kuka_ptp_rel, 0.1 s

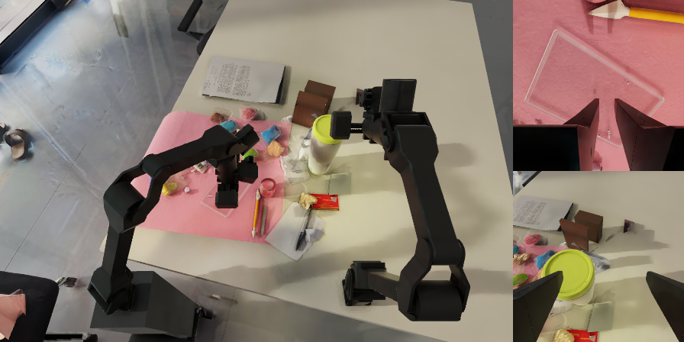R joints -1 71 74 -44 0 0, 357 -317 283, 76 -2 -65, -3 -100 1, 86. L joints -43 124 98 -64 0 48, 301 29 42, 0 0 -100, -100 2 0, 15. Camera -125 -46 856, 51 -1 -86, -2 -100 0

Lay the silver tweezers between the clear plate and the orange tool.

L: PTP_REL {A1 -0.72, A2 0.34, A3 0.62, A4 -0.29, A5 0.00, A6 3.81}
L: GRIP(15.2)
